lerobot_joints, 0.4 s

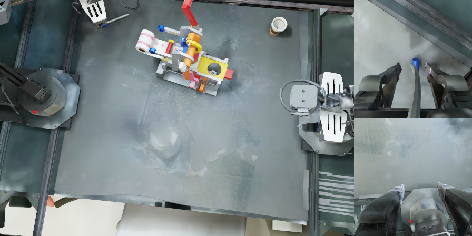R joints 12 -42 32 -3 84 14, -33 -281 245, -1 26 -97, 100 -1 -1, 48. L joints 64 4 31 2 57 32, 280 337 55, -2 3 -100, 87 50 -1, 41. Camera -196 22 919, 19 1 -98, 9 -100 1
{"right_j1.pos": 12.2, "right_j2.pos": -42.4, "right_j3.pos": 32.5, "right_j4.pos": -2.7, "right_j5.pos": 84.2, "right_j6.pos": 14.0, "right_grip.pos": 82, "left_j1.pos": 63.5, "left_j2.pos": 3.6, "left_j3.pos": 31.0, "left_j4.pos": 1.5, "left_j5.pos": 57.1, "left_j6.pos": 31.7, "left_grip.pos": 69}

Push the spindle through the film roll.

{"right_j1.pos": 12.3, "right_j2.pos": -40.0, "right_j3.pos": 32.7, "right_j4.pos": -2.3, "right_j5.pos": 84.1, "right_j6.pos": 13.6, "right_grip.pos": 83, "left_j1.pos": 63.6, "left_j2.pos": 4.9, "left_j3.pos": 32.1, "left_j4.pos": 1.7, "left_j5.pos": 54.7, "left_j6.pos": 31.6, "left_grip.pos": 67}
